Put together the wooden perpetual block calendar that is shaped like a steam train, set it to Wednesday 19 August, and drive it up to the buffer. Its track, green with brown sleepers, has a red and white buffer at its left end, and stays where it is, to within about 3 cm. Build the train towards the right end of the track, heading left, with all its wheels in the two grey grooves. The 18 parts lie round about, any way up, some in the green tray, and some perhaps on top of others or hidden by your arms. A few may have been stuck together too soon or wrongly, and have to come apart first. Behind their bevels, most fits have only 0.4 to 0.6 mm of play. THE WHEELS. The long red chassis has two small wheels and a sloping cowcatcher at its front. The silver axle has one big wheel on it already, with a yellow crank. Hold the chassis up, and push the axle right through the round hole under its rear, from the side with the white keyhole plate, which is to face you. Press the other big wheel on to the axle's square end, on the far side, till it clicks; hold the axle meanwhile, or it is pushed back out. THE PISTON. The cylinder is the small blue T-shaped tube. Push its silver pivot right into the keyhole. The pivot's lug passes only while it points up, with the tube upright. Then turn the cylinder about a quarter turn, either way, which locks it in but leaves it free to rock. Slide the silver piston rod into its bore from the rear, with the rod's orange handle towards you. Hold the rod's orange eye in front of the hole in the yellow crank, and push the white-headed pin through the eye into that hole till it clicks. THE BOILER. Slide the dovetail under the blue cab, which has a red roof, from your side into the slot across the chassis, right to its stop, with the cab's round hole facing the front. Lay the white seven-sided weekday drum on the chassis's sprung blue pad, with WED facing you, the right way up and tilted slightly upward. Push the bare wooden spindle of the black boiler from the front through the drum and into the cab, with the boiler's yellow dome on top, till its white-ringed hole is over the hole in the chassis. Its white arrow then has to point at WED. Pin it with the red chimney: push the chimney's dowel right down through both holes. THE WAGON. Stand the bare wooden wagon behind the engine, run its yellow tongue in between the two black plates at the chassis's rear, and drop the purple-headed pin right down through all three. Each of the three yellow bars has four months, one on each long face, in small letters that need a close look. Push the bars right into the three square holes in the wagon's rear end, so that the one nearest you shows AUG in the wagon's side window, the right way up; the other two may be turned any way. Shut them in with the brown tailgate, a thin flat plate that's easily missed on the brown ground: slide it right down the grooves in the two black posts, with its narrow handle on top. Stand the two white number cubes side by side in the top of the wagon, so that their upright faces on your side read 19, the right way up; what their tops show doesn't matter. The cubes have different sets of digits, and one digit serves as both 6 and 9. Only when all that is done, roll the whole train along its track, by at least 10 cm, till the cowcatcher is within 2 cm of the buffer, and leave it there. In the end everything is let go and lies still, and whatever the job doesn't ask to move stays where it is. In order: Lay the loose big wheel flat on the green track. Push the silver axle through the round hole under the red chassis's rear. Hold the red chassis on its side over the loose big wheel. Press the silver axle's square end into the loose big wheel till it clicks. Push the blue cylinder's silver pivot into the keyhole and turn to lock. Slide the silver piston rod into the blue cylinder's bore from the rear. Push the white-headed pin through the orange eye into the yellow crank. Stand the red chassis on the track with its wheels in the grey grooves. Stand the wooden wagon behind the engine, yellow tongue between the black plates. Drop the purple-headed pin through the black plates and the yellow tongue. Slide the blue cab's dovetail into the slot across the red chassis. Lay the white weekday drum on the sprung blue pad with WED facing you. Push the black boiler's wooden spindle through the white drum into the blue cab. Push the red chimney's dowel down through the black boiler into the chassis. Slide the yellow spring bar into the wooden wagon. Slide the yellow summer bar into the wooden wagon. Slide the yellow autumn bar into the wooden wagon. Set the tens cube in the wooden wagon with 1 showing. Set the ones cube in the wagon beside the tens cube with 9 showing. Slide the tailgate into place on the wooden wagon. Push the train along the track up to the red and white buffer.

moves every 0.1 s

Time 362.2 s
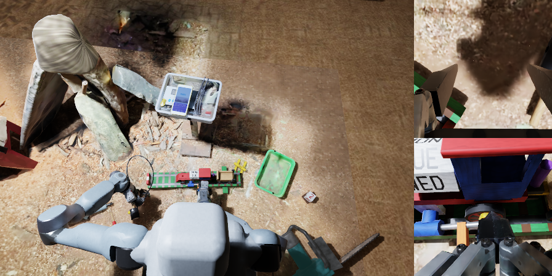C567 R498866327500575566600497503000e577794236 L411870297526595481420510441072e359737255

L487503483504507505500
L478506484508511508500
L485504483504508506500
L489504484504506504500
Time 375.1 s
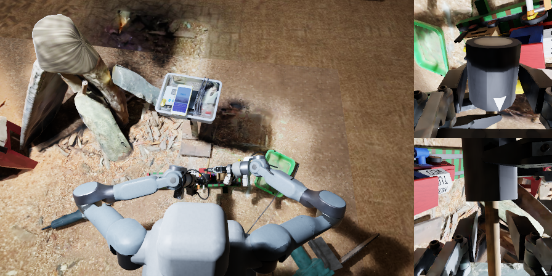C567 R499817334411544509455413478032e622742270 L500822319546587519414539532050e378754284

R499500500500500500469
R500500500500500500469
R500500499500500500479
R499500499500500500488
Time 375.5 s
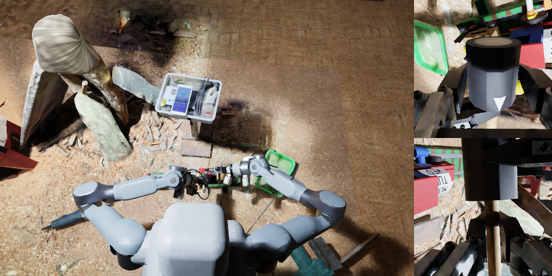C567 R499817334411544509455413478014e622742270 L500822319546587519414539532050e378754284

R499500499500500500487
R500500499500500500487
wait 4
L500500500500500500514
L500500500500500500514
L500500500500500500512
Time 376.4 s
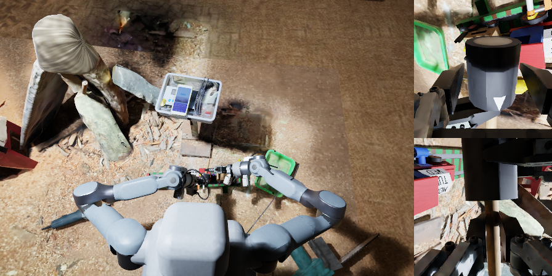C567 R499817334411544509455413478014e622742270 L500822319546587519414539532060e378754284

hold
hold
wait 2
L497494498
L493488497
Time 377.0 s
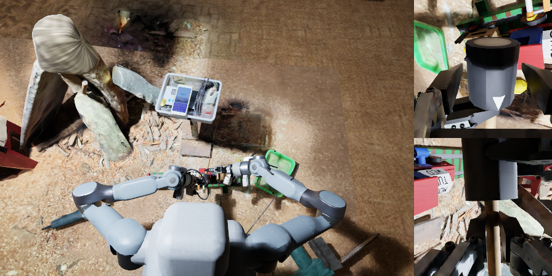C567 R499817334411544509455413478014e622742270 L499821318546587519414539532062e377753283

L490480497
L489476495
L494483497
L499493499
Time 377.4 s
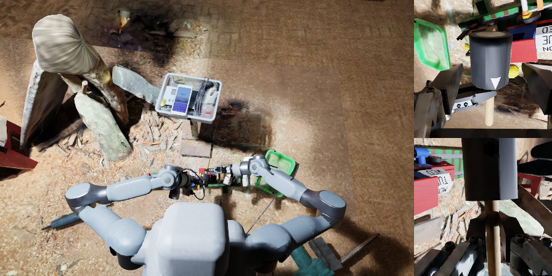C567 R499817334411544509455413478014e622742270 L495814317546587519414539532062e373749282

hold
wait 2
L495492497498499499506
L490484495496497498506
L491489498492493496505
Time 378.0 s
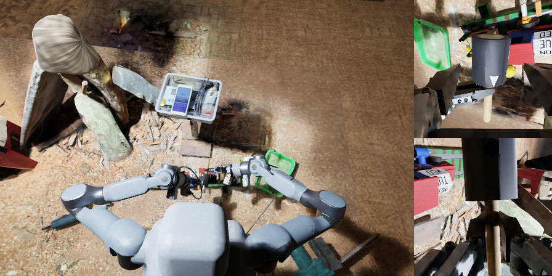C567 R499817334411544509455413478014e622742270 L493811315547587517414541529067e372747280

L496498499487491494500
Re500494506 L497504501485490493500
Re500493507 L495506502486489493500
L495506500486489493500
